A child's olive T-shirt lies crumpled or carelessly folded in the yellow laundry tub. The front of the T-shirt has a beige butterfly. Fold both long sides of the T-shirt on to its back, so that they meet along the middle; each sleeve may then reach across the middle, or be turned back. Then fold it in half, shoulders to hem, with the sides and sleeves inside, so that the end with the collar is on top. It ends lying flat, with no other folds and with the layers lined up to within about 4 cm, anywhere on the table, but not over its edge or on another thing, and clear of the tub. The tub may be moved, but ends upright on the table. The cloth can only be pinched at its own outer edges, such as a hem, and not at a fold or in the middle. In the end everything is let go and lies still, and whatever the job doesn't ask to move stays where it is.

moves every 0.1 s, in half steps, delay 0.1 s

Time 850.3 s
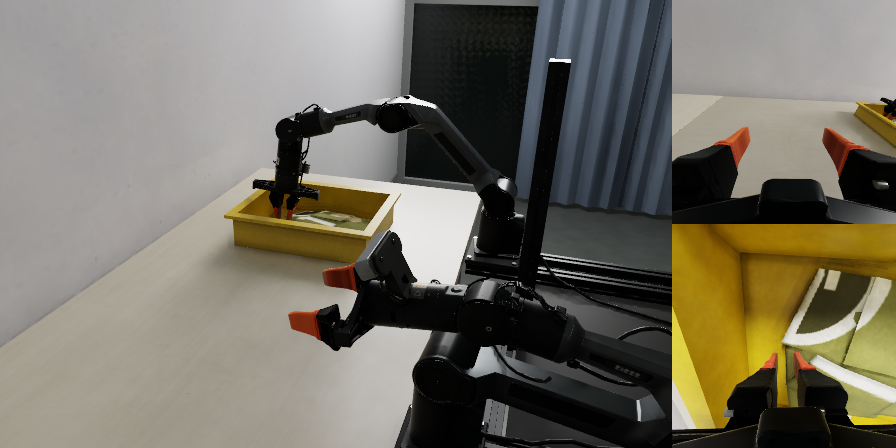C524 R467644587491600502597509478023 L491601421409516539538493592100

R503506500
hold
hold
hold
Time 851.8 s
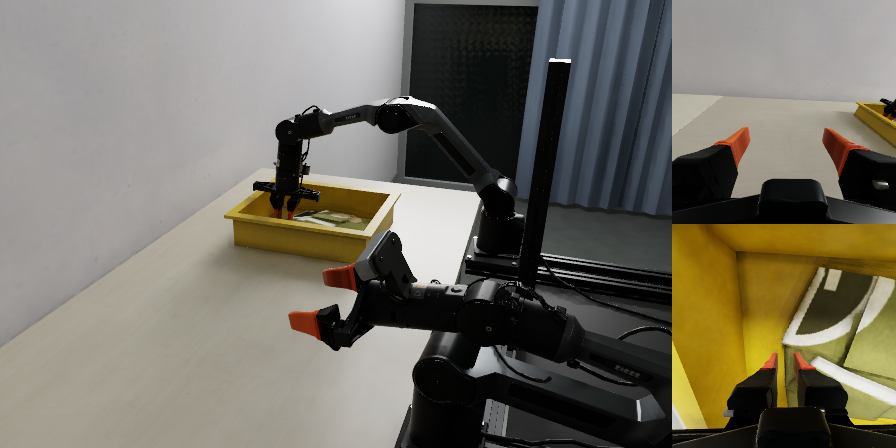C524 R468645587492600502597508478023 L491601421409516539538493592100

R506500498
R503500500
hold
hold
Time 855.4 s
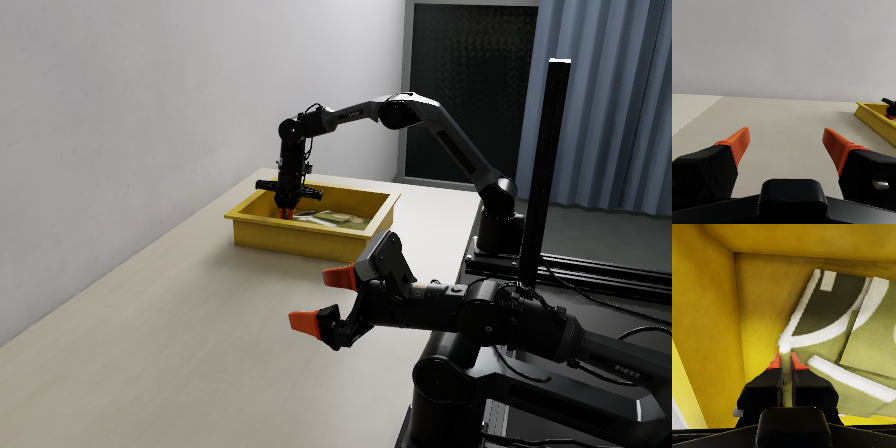C524 R469642586490599502597510478012 L491601421409516539538493592100

R519452494500500500490
R517462493
R512482495
R509496495
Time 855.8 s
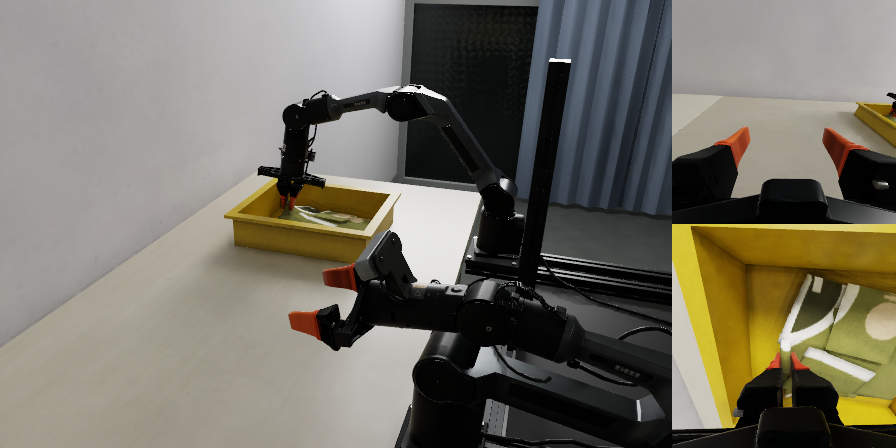C524 R471634586488599502597512478012 L491601421409516539538493592100

R507502496
R507504496
R507504496
R506502495
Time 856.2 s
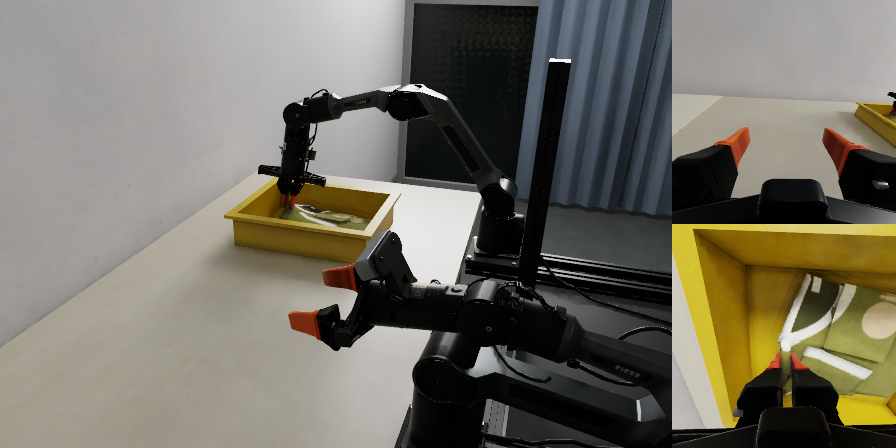C524 R471635586489599502597511478012 L491601421409516539538493592100

R503502497
hold
hold
hold
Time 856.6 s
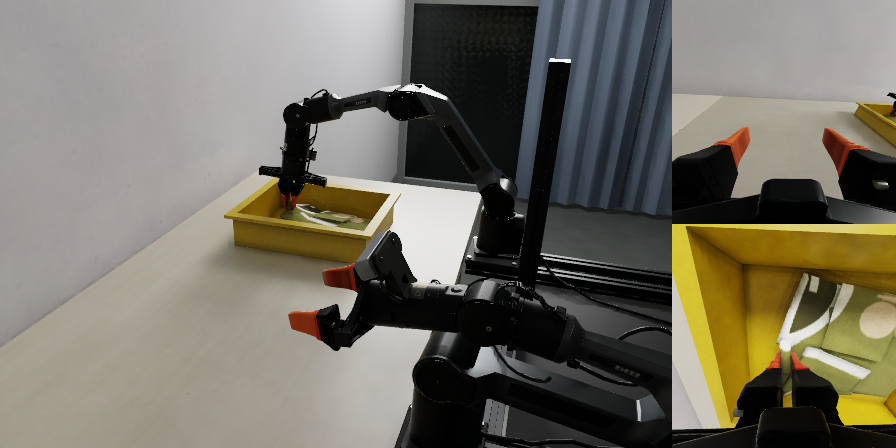C524 R472635585490599502597510478012 L491601421409516539538493592100

hold
R500492500501500501490 L500500500499500496500
R500484500501500504490 L500500500496500493500
R500466500502500509490 L500500500496500493500
R499452501504500510490
R499428501505498514490
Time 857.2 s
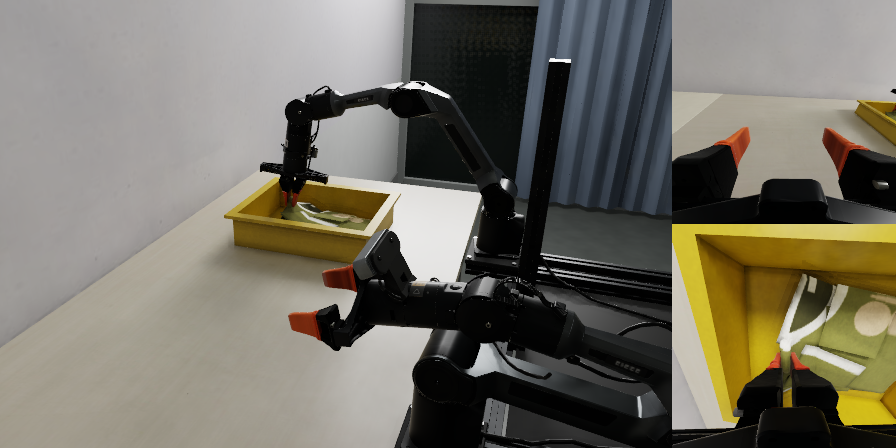C524 R472630585487599503597513478012 L490601421410519539538493592100

R500412500505494517490
R504394496505486527490
R512384492507478532490
R517372493506472543490
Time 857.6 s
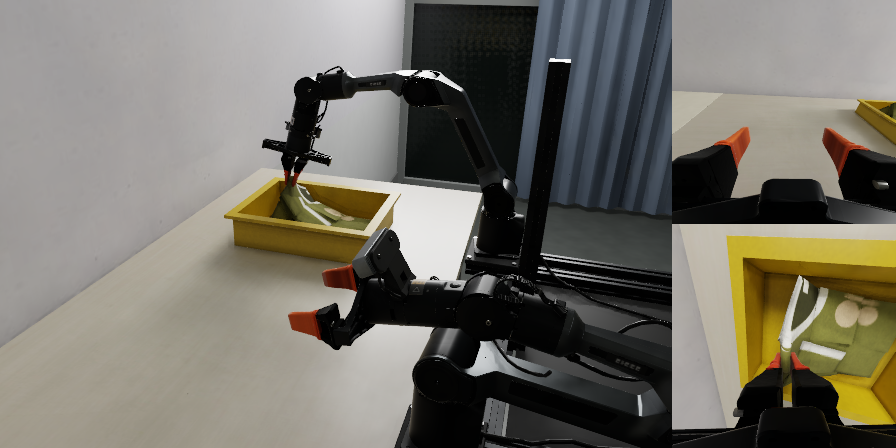C524 R473614583476597503596524485012 L490601421410520538538493592100

R514360498507468553490
R511350498506468561490
R507344499504472565490
R507344493500474567490
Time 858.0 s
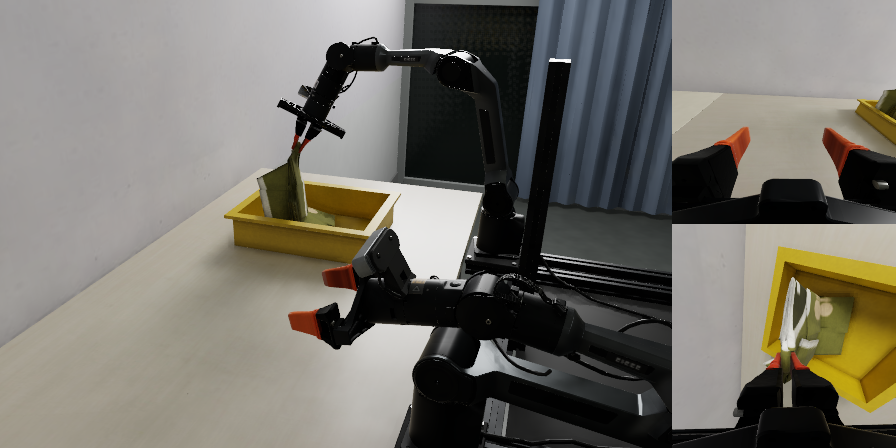C524 R476594582452588498588548499012 L490601421410520538538493592100

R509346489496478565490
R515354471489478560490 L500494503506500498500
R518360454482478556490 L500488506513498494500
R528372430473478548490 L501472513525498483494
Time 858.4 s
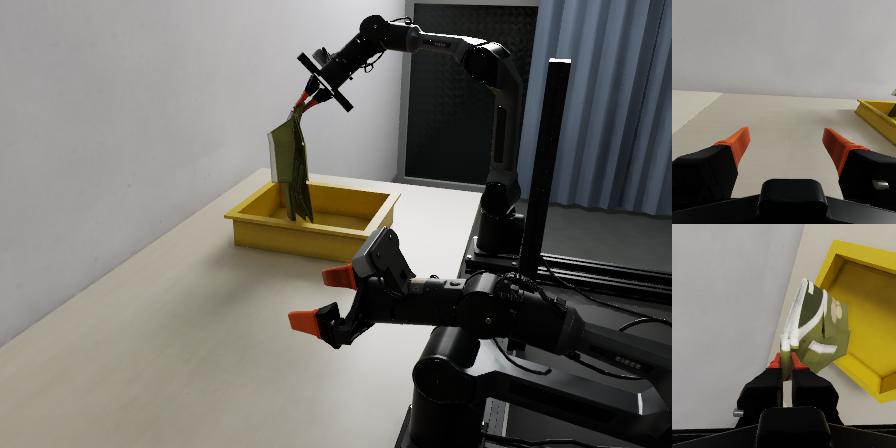C524 R479566577424562483562578506004 L490600421410520539538491592100

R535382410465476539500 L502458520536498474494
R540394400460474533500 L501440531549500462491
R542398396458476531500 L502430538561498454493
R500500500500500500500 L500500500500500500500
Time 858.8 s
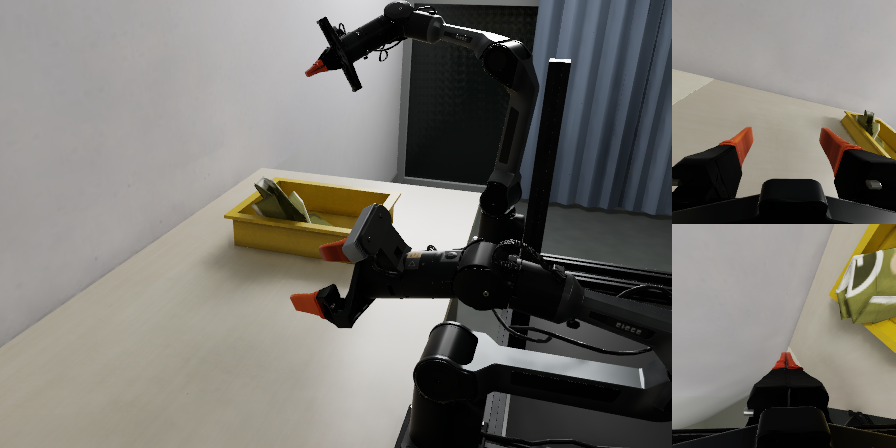C524 R485547561417539461545589495000 L490591425414527543532464587089

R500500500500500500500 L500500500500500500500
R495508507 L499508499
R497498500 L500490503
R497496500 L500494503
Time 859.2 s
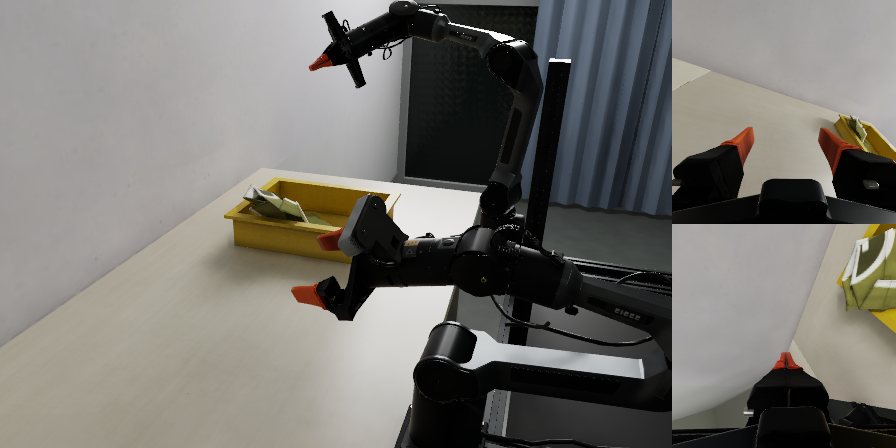C524 R486547560417540461545589495000 L490591425413527542532464588088

hold
hold
hold
hold
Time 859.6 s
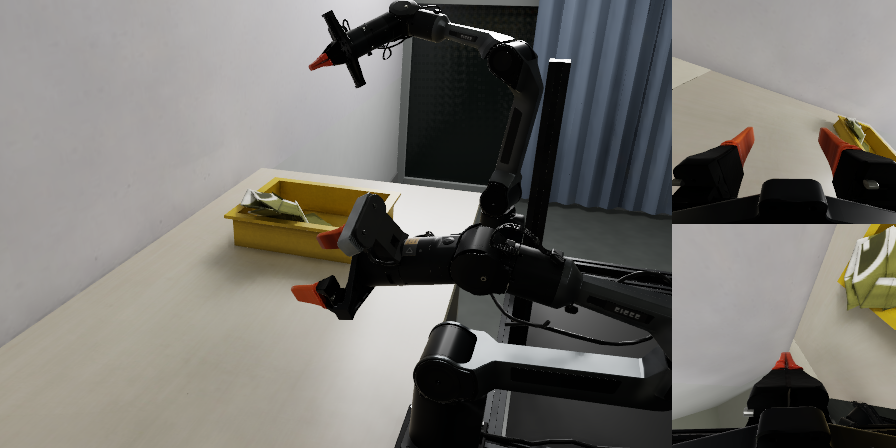C524 R486547560417540461545589495000 L490591425414527542531464588088

hold
hold
hold
hold
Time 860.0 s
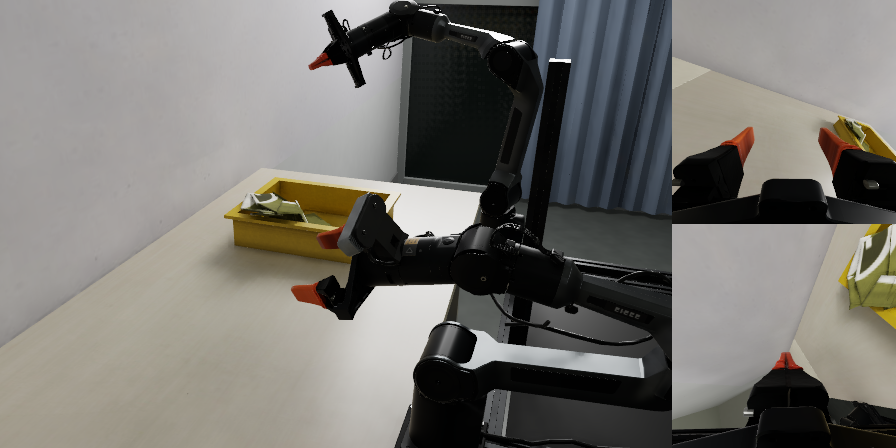C524 R486547560417539461545589495000 L490591425414527542531464588088

hold
hold
hold
hold
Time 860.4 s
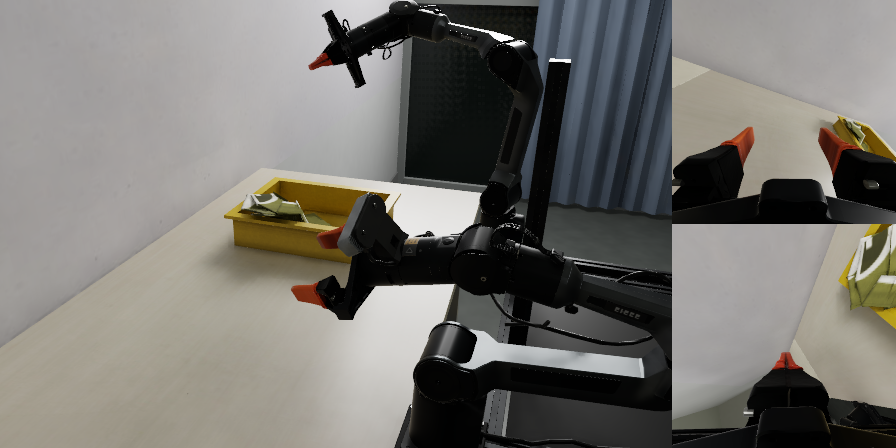C524 R485547560417539461545589495000 L490591425414527542531463588088

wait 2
R494514500503500495514
R489524499506498489506
R475554498514494480500
R463578495523492472500
R451610490534488462507
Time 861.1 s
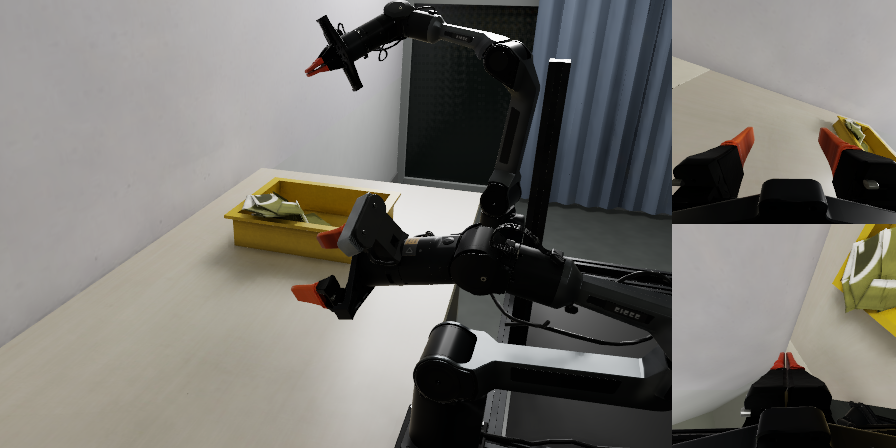C524 R482554560421548461552585500003 L490591425414527542531463588088

R443630489543488454507
R437642492552486454510
R435644493558488454507
R432640493565488459509
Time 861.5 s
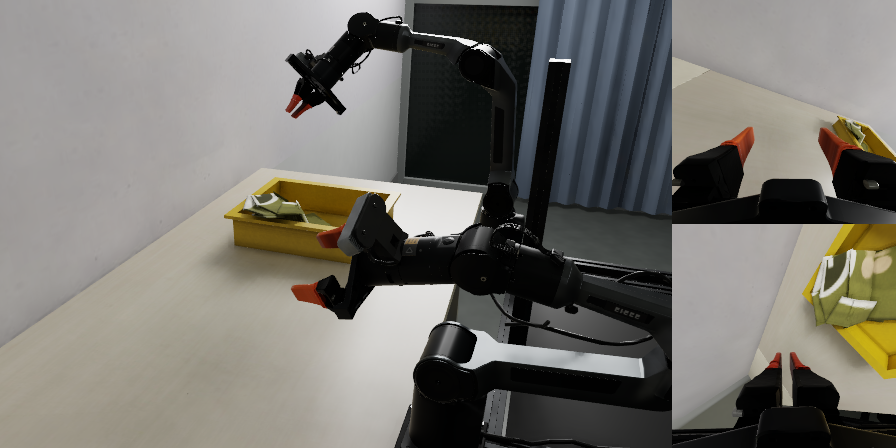C524 R472577556441576471571565525016 L490591425414527542532463588088

R431634491572486463507
R435614493568486472508
R441596493564488478505
R456564499549492486500
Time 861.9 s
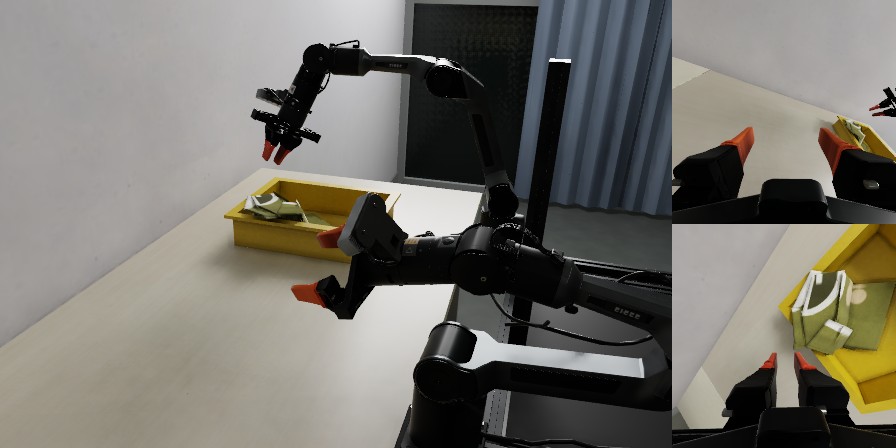C524 R462599552460591496578536552026 L490591425414527542532463588088

R469540501537496491500
R483514507523498496500
R494500508513500499500
R499496508507502499500
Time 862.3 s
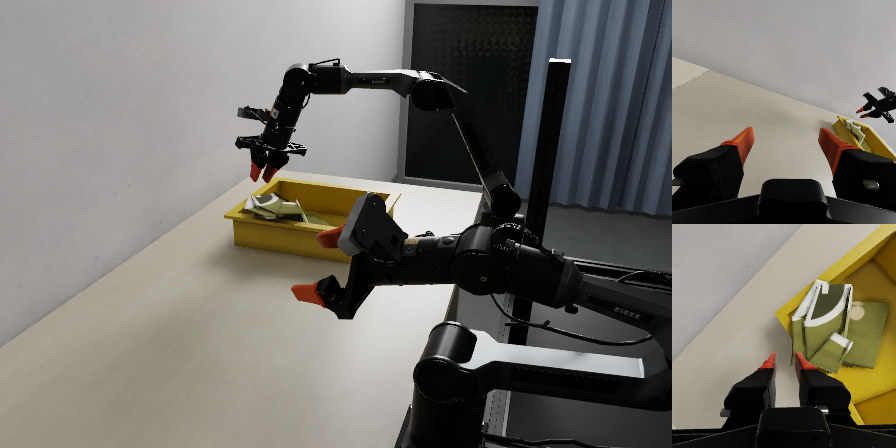C524 R458605552463592508577526558026 L490591425414527542532463588088

R501496507
R501494507
R502496506
R501496504
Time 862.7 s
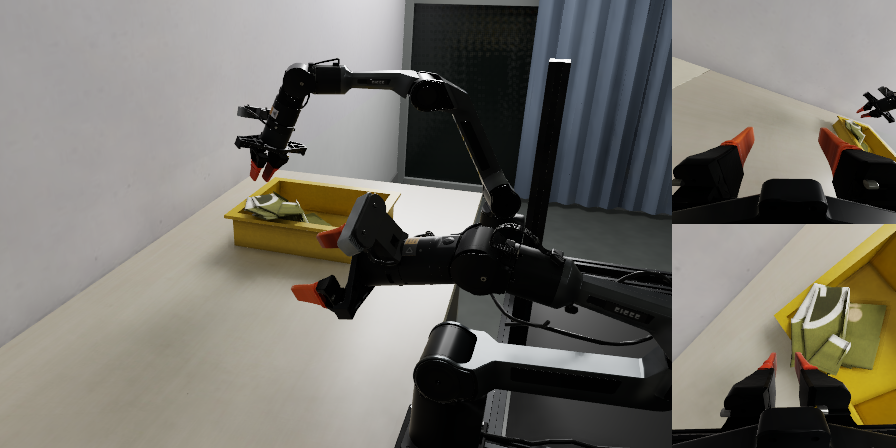C524 R458604553462592510578525558026 L490591425414527542532463588088

hold
hold
hold
hold
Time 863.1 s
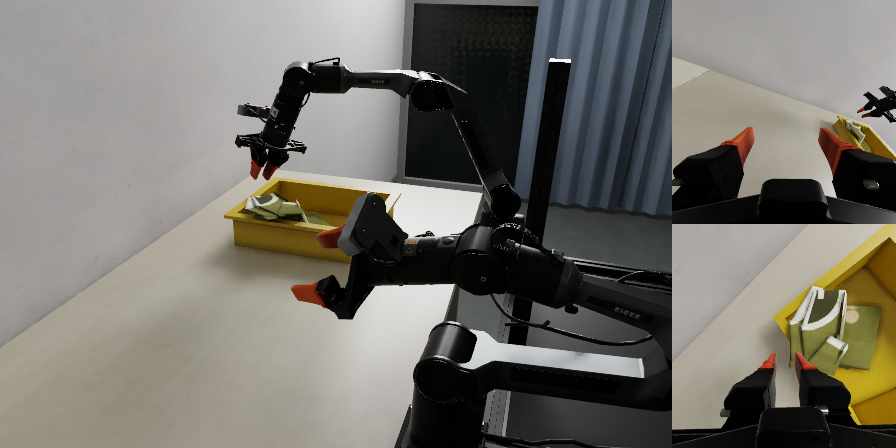C524 R458604553463592511578524558026 L490591425414527542532463588088

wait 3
R499514501500498497500
R497528503500496494500
R490560506501492489500
R485584508502490485500
R481590509502492485500
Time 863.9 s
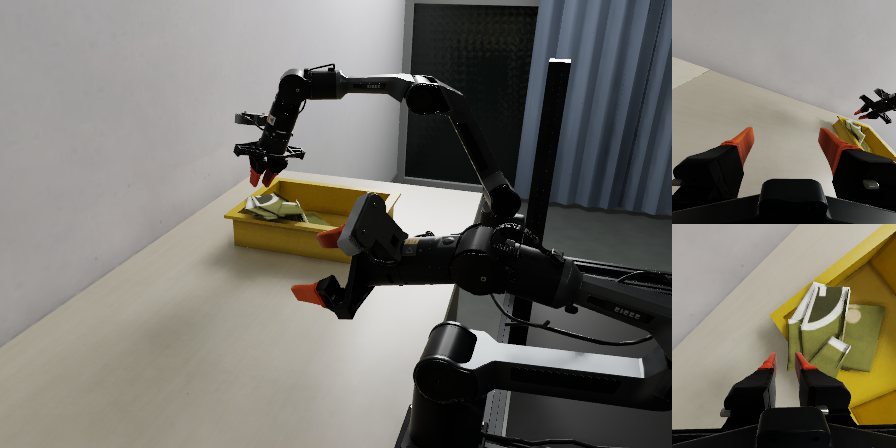C524 R457612553468594511577519561026 L490591425414527542532463588088

R481586512499494487500
R481564512499496493500
R482544513
R485524510
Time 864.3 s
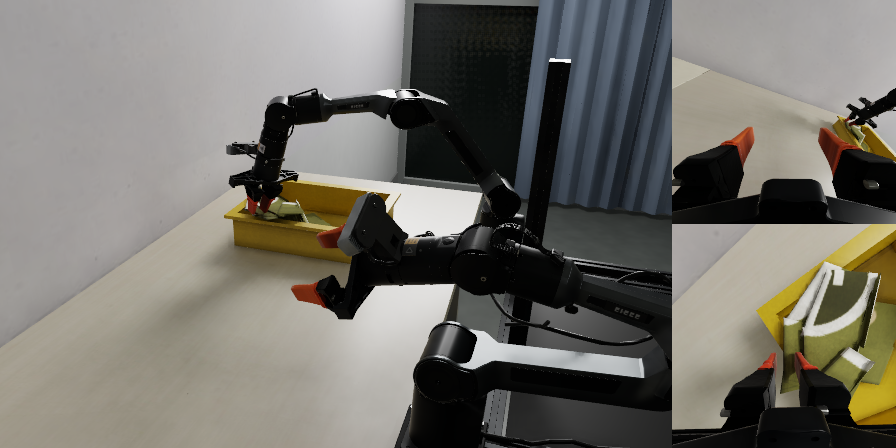C524 R455626554476596511577512563026 L490591425414527542532463588088

R488512508
R491508508
R494508508
R495508507
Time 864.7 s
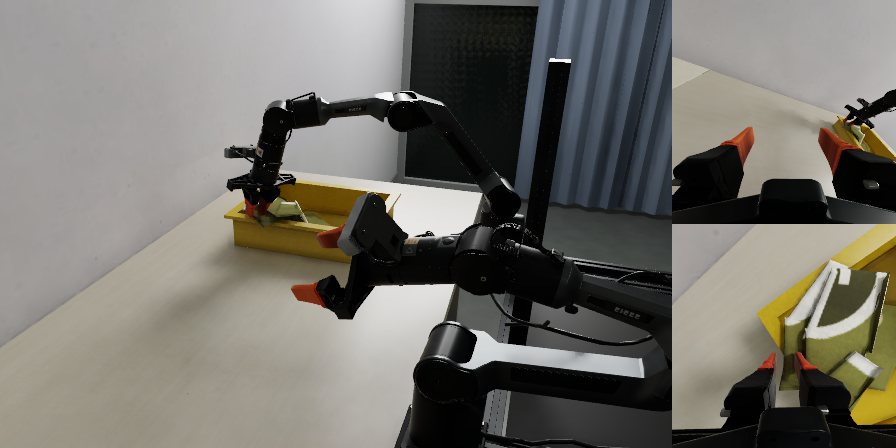C524 R454626554474596511576513563026 L490591425414527542532463588088

R495508507
R495508507
R495508507
R497506505
R498506504
R500506503
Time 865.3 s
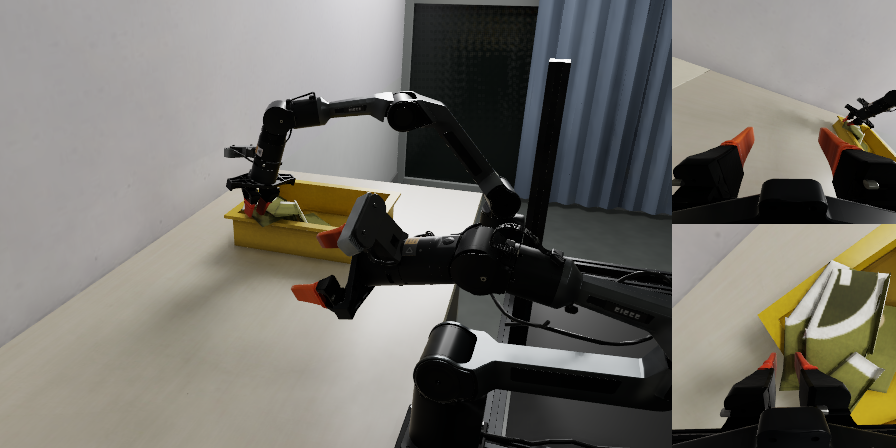C524 R453626554473596510576515563026 L490591425414527542532463588088

R501506501
R501506501
R501506501
R501506501
R501504501
R501504501
R503504500
R503504500
R503504500
R503504500
R501504501
R503504500
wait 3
R501502501500500497474
R501502501500500497474
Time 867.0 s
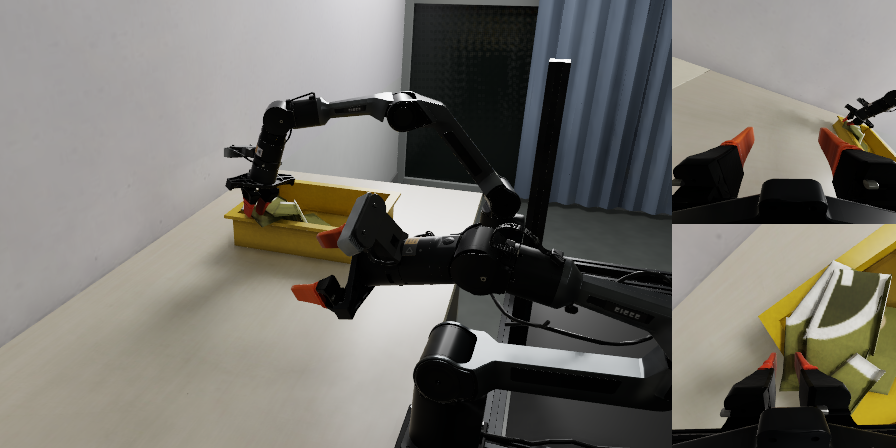C524 R453626555473596510577515563012 L490591425414527542532463588088

R500502497499500499489
R502502496500500497490
R502502496500500497490
R502500496
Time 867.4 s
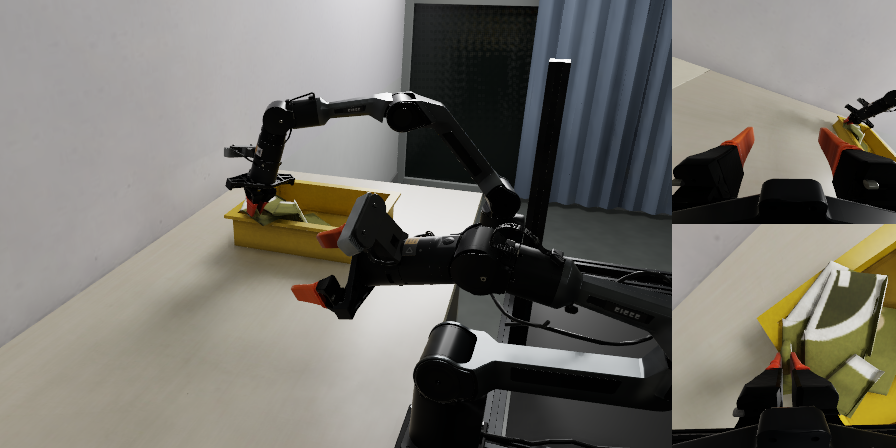C524 R453626555473596510577515563012 L490591425414527542532463588088

R502500496
R502500496
R502500496
R502500496
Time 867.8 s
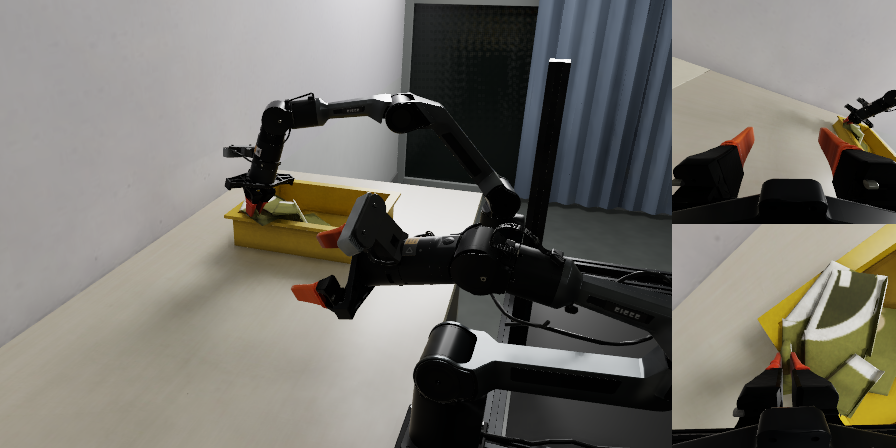C524 R453626555473596510577515563012 L490591425414527542532463588088

hold
R503492497498500504490
R503484500
R508460501492500509490
R511438504488500516490
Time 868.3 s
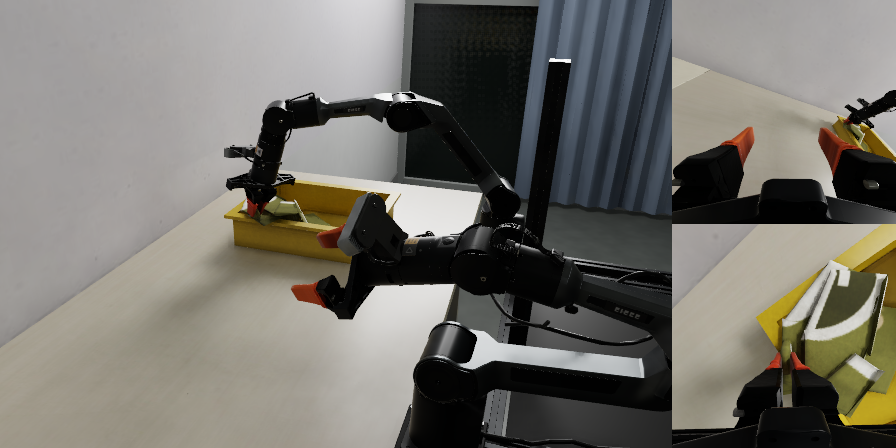C524 R454626555474596510577514563012 L490591425414527542532463588088

R516414510483500526490
R512390516479500534490
R502388517483500539490
R496400514486500536490
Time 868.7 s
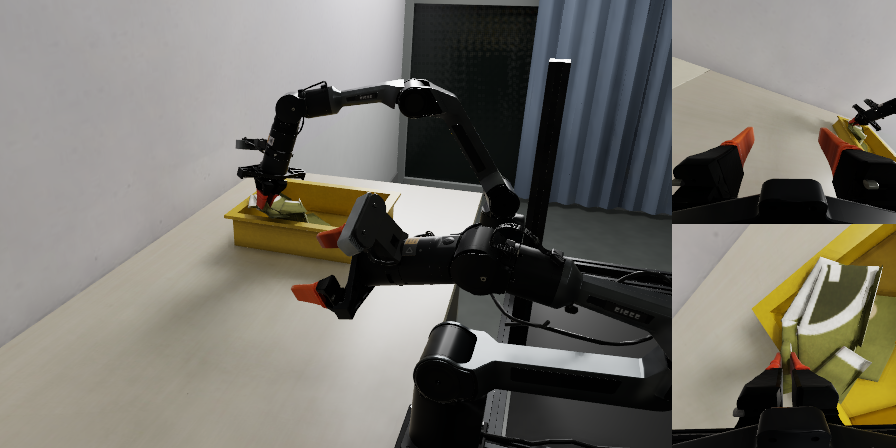C524 R459619556468595498576526560012 L490591425414527542532463588088

R490426509493500528490
R487442506497500521490
R487450506500500518490
R487450506502500517490
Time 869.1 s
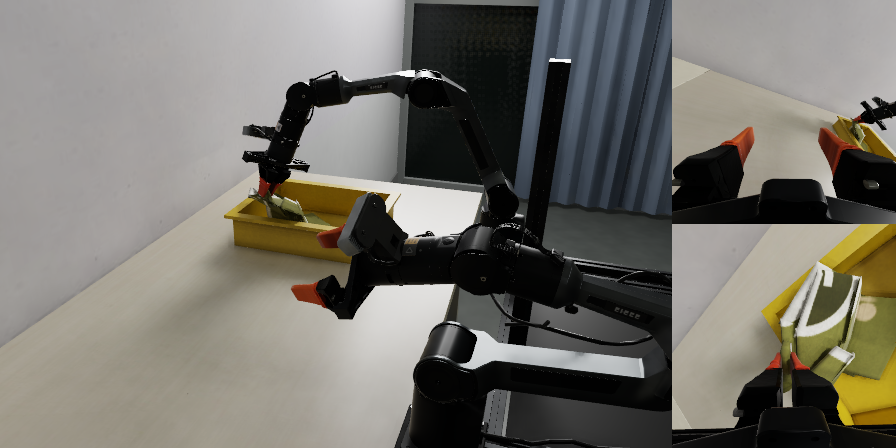C524 R460616556464593495574532559012 L490591425414527542532463588088

R487450506502500517490
R487450506502502517490
R490458506502502514490
R493474504502502509490
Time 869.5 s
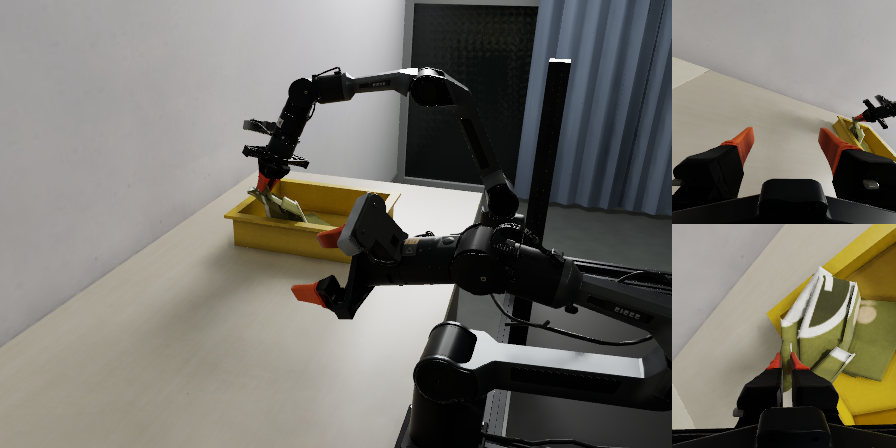C524 R458611557458591496573536559012 L490591425414527542532463588088

R497488503
R499496501
hold
hold
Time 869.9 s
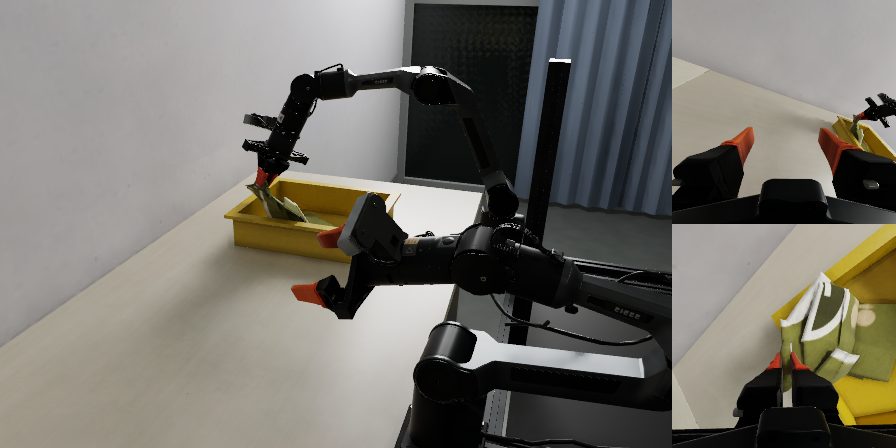C524 R458610557457590496572537559012 L490591425414527542532463588088

hold
hold
R501488501496500504490
R505480503491502508490
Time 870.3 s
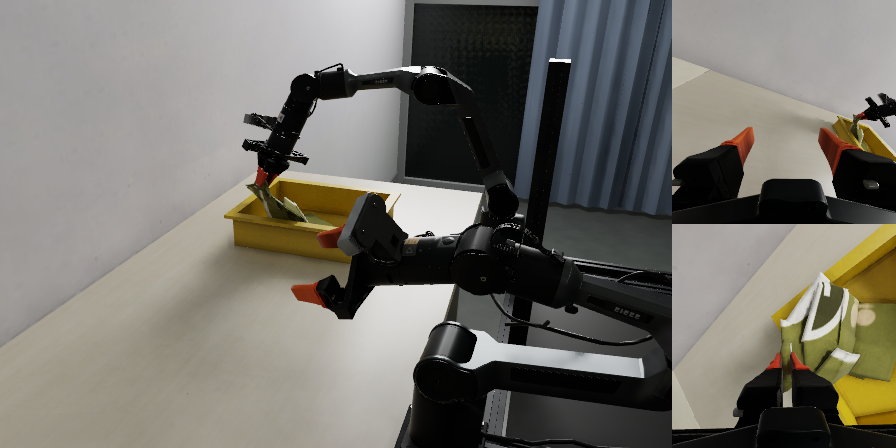C524 R458609557457590496572537558012 L490591425414527542532463588088

R512458508481506514490
R519442510471508518490
R528418510460510524490
R533400511453512531490
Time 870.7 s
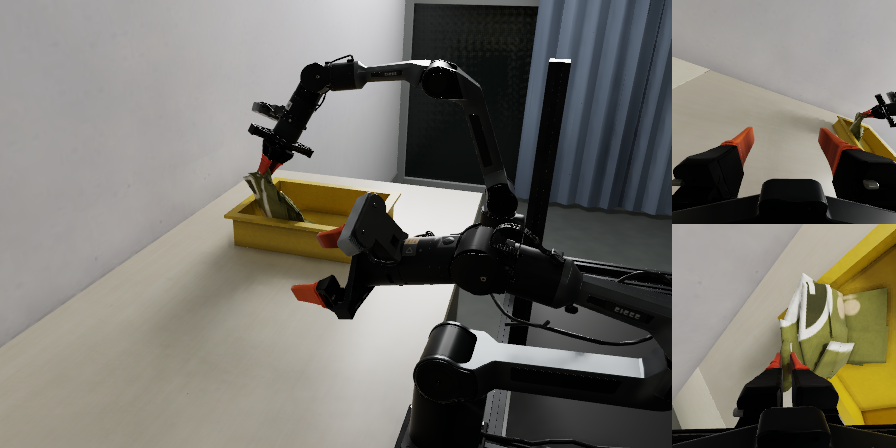C524 R461600559448584486571552548012 L490591425414527542532463588088

R536388511447510534490
R538382509445506535490
R543380500445500535490
R547380490446494532490
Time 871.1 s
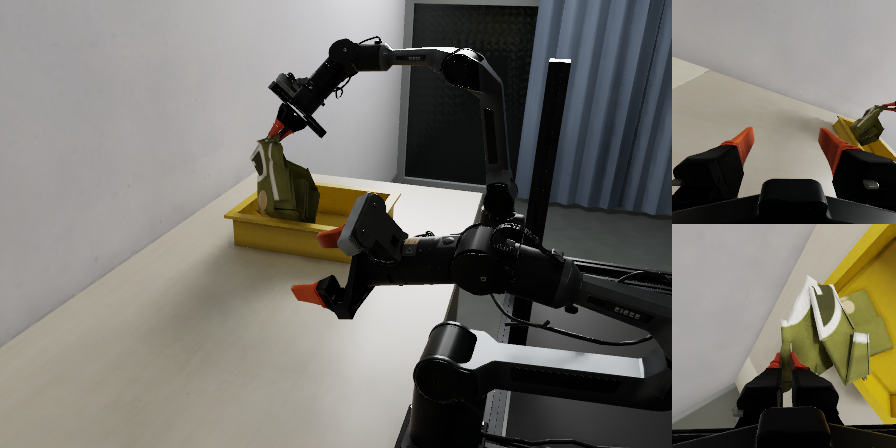C524 R466580562430565469560576523012 L490591425414527542532463588088

R550380472449490529490 L500492506506500495500
R551380458453488528490 L499484508512500489500
R552384438457488524490 L499466523528500478494
R554386425460488522490 L498454534540500467494
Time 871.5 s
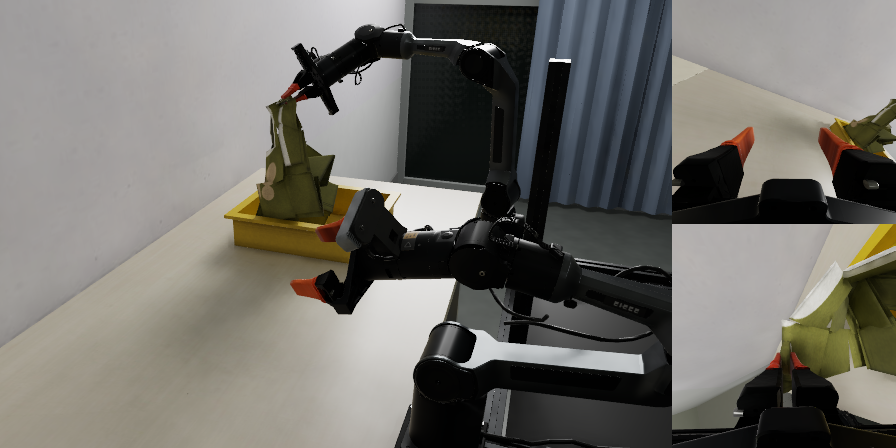C524 R474560558422542454546589502012 L490587426414527544530457585085

R556386416462488517490 L496438549555500454490
R556388413462490515490 L493424559566500445492
R555394411467488514490 L491416569570502438489
R552400408470488511490 L490412573571502435492
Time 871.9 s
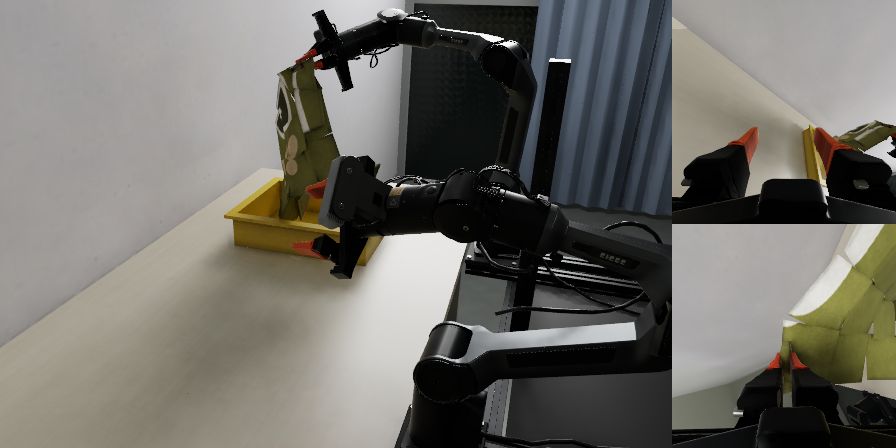C524 R483540547419524446537592486012 L488573436423531555514424563072

R552412411474488510490 L487410579569506433489
R551420415478492509490 L484406581571506432492
R547430421484496509490 L481404584568510432489
R544436423488498508490 L479402585567512430492
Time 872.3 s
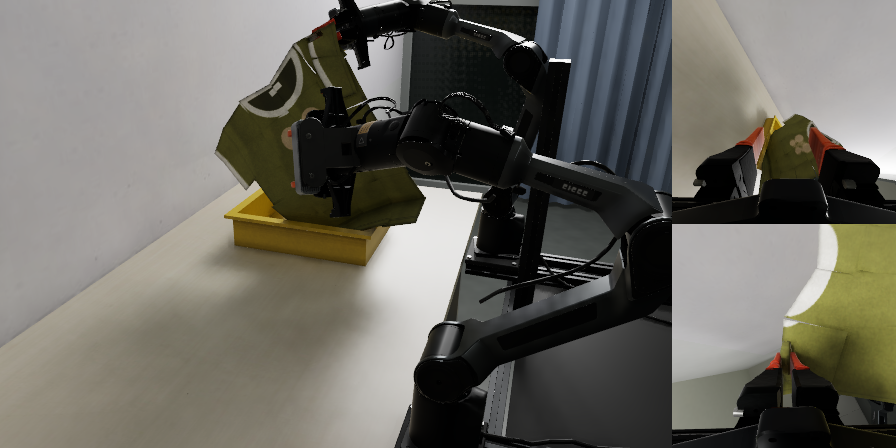C524 R491525533420513441531592478012 L484556449436531570483405527058

R543442425490500506490 L476400585565516432489
R543446428491502505490 L476398582564520430492
R541444429493502507490 L478408572556520437491
R543442430492502509490 L483418563549520444495
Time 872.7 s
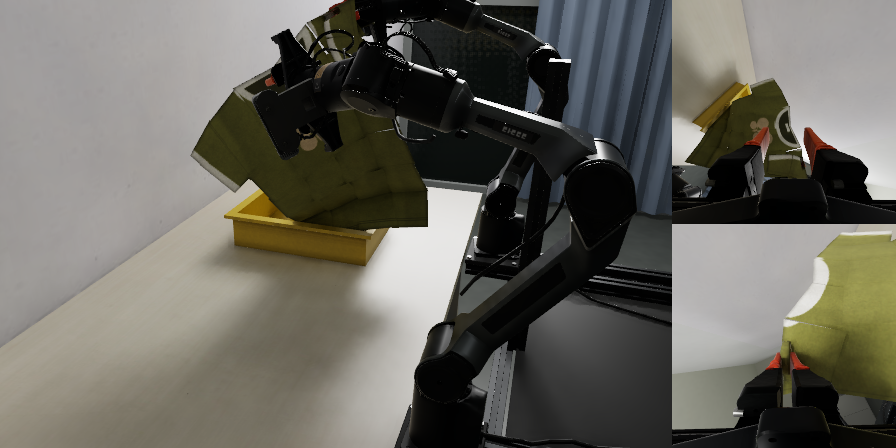C524 R498517522419508441528593474012 L478541461451525583454411499046

R538444437495502510490 L492442545535516458500
R535448445495502510490 L495462531523514469500
R524456460501502510490 L503480516512510484500
R516464470505502512490 L508492506506508492500
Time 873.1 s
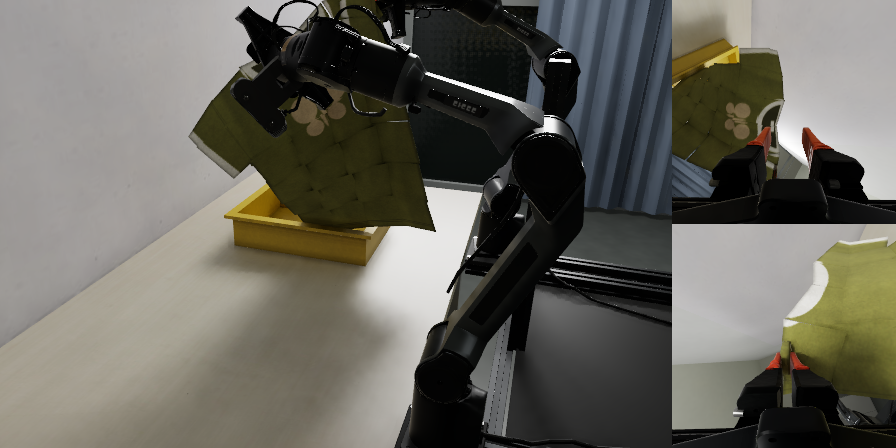C524 R505507510419502442522594472012 L474531470462517591433427486043

R507474483513502512490 L510500502502506496500
R502482493519502515490 L508502501
R499492496527500519490 L508502501
R496500496534500521490 L508502501
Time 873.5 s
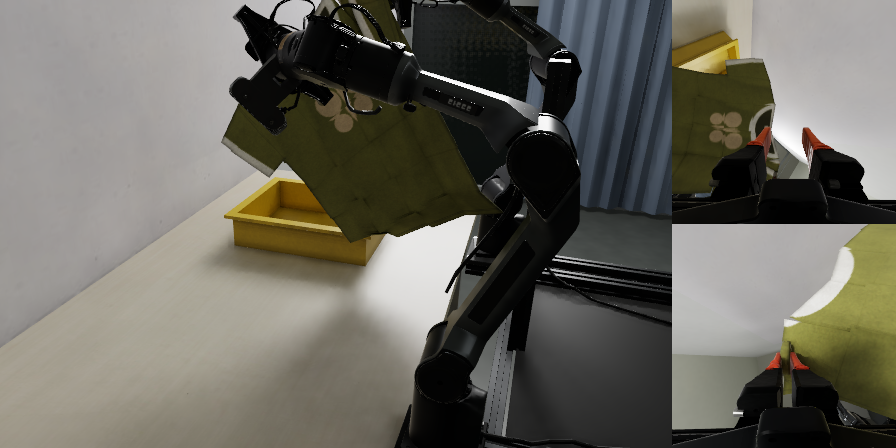C524 R507503509418500443514597480012 L474531470463517592432428486043

R493506495541500525490 L507502499
R493512495545498527490 L504500499
R495516494542498524490
R493518493537498521490
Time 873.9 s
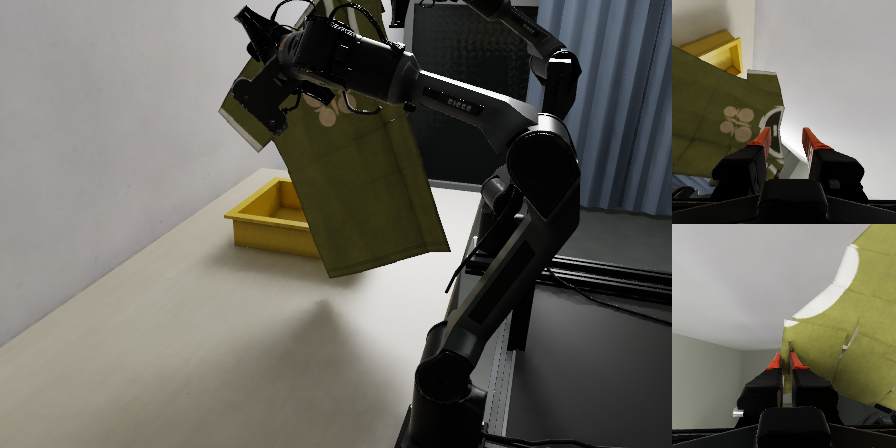C524 R507503509418500443499600502012 L475531470465517592431429487043

R493516495527498516490
R495512494521498511490
R498508494511496506490
R499504496505498503490
